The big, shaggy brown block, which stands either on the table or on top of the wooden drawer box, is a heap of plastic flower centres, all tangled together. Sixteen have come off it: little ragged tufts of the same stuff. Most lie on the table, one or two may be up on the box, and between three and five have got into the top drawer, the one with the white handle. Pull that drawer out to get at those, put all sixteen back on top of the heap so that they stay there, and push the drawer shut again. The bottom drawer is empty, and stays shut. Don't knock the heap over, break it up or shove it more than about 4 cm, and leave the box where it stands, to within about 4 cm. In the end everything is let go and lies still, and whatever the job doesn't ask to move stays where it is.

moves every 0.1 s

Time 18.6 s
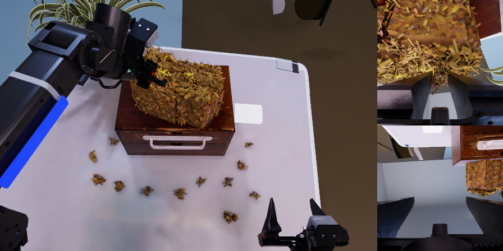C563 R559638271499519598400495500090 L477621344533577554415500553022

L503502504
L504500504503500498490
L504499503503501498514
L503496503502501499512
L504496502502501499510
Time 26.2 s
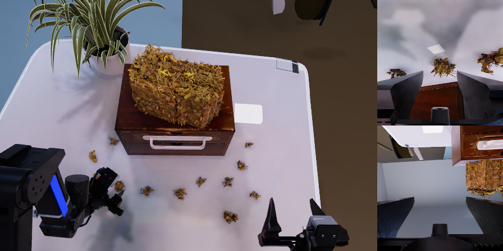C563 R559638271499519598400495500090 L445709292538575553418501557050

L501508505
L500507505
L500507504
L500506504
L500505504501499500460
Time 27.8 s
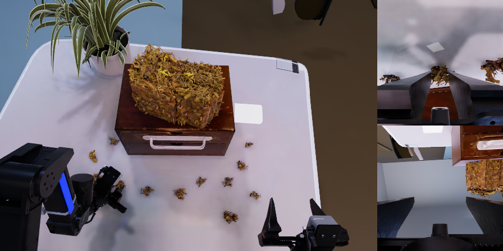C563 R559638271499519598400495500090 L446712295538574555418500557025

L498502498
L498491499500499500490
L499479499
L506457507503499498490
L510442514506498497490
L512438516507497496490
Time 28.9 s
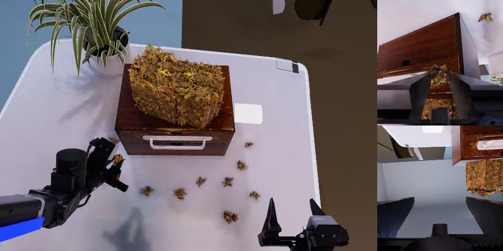C563 R559638271499519598400495500090 L453668305537565567413498550025

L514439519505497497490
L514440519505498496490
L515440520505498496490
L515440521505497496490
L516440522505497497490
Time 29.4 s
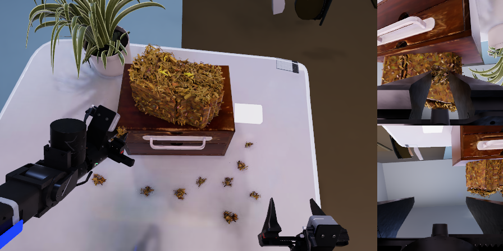C563 R559638271499519598400495500090 L461641314537558573411499546025

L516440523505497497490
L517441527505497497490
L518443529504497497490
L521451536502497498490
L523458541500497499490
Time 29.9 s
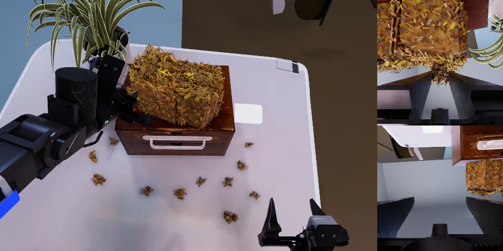C563 R559638271499519598400495500090 L470616329535553577409499542025

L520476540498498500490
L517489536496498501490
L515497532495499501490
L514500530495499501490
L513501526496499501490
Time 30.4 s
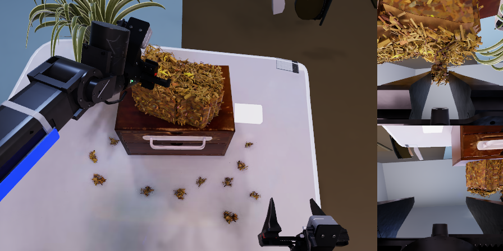C563 R559638271499519598400495500090 L479614345531560574408499539025

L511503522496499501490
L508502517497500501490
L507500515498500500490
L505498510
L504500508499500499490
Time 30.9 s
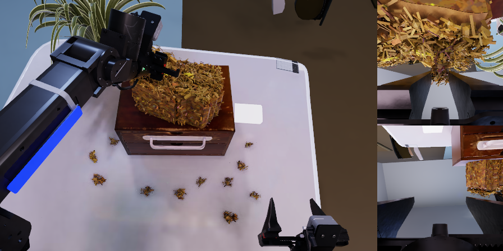C563 R559638271499519598400495500090 L482618352529566570408499539025

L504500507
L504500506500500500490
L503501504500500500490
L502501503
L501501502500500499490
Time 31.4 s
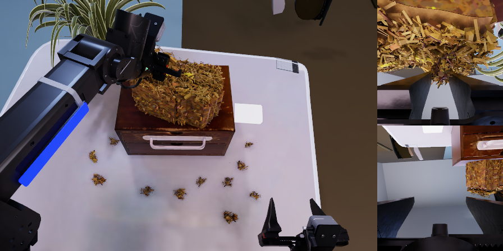C563 R559638271499519598400495500090 L482620353528568568408499538025

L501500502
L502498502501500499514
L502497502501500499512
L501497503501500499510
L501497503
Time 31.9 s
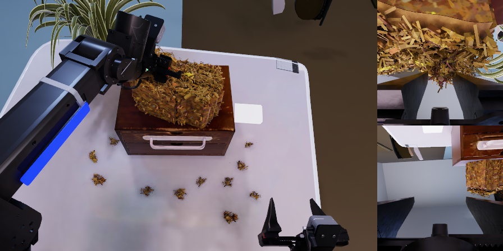C563 R559638271499519598400495500090 L482622352527569567407499538035

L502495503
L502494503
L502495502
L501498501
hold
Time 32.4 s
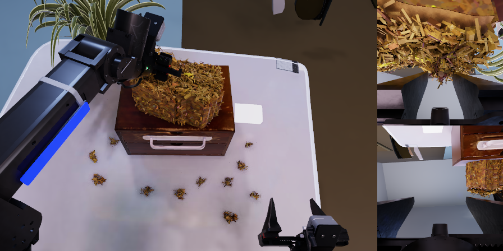C563 R559638271499519598400495500090 L483620353528567568407500538035

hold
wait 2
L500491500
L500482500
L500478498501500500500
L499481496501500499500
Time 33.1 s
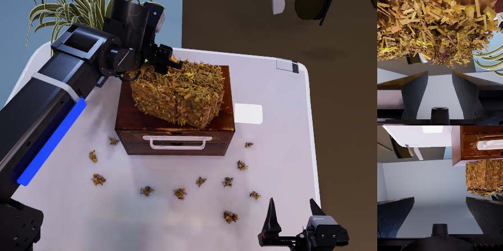C563 R559638271499519598400495500090 L483614353528566569408500538035

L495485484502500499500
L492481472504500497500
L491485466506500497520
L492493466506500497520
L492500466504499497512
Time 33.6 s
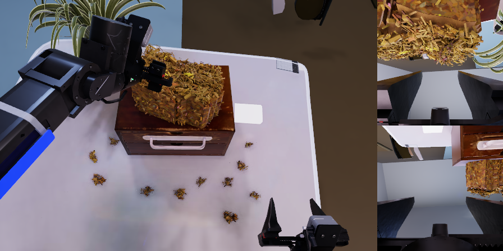C563 R559638271499519598400495500090 L478611339531563572408501538054

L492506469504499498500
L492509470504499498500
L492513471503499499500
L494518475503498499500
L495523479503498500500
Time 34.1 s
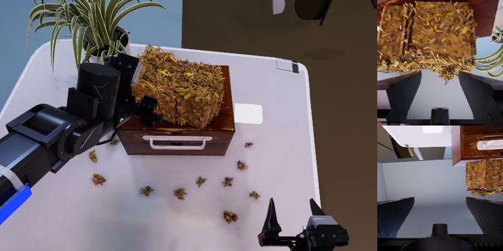C563 R559638271499519598400495500090 L475620324531560573407503538056

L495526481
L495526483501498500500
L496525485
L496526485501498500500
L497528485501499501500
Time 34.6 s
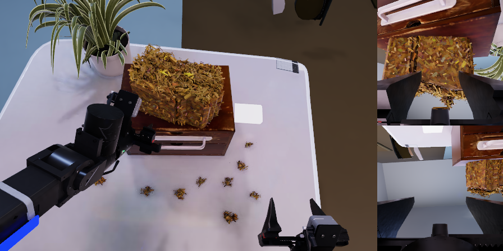C563 R559638271499519598400495500090 L473635315530562573407502536056

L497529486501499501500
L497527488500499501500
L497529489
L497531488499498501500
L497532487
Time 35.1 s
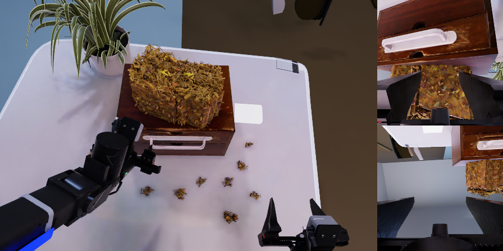C563 R559638271499519598400495500090 L471651308529564571407502536056

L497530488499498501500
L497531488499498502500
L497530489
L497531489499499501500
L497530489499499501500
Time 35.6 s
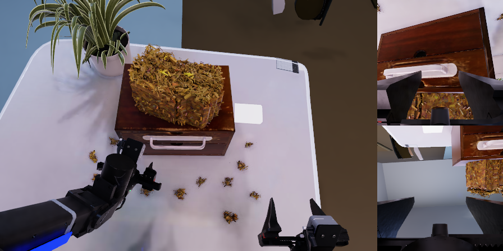C563 R559638271499519598400495500090 L470668301526568569406501535056

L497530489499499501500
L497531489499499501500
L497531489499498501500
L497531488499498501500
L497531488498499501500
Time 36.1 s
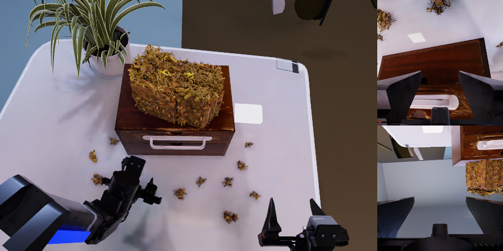C563 R559638271499519598400495500090 L469685295525571566406501534056

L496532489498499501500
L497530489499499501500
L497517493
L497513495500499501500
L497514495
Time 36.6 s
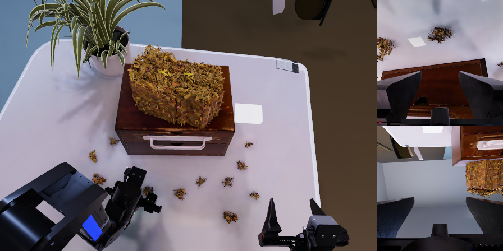C563 R559638271499519598400495500090 L468696290524573564406501534056

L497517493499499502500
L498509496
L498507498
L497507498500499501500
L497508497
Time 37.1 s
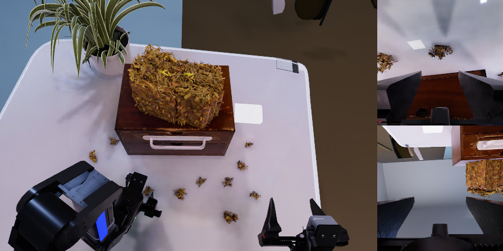C563 R559638271499519598400495500090 L468702288523574563406500534056

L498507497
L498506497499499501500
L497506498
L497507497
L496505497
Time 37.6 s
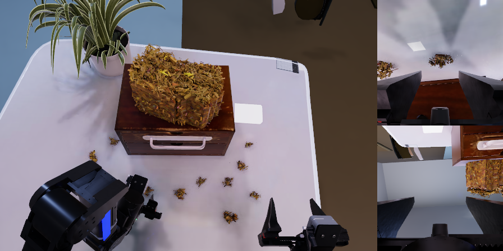C563 R559638271499519598400495500090 L468706287523575562406500534056

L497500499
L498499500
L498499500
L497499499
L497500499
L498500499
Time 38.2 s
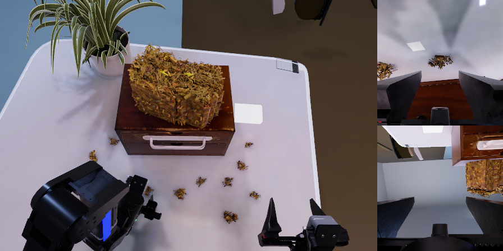C563 R559638271499519598400495500090 L467706287522575562406500533056

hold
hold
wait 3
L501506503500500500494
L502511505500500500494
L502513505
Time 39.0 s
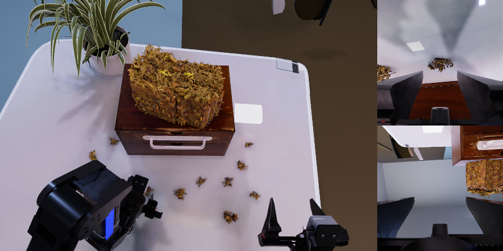C563 R559638271499519598400495500090 L468708288522575562406500533051

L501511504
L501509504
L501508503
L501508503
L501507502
